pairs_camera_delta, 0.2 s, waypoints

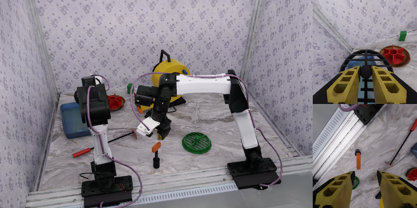R -9 123 1131, -18 77 61, -80 -47 36, 46. L -325 -55 1372, -27 -21 94, 93 21 31, 22. Camera 941, 0 -81 -58

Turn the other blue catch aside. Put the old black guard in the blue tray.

R: position x=+9 y=+18 z=+1 rotation rx=-2.0 ry=+1.4 rz=-3.9 grip=+1 | L: position x=-22 y=+10 z=+30 rotation rx=-3.6 ry=+4.8 rz=-9.3 grip=-22
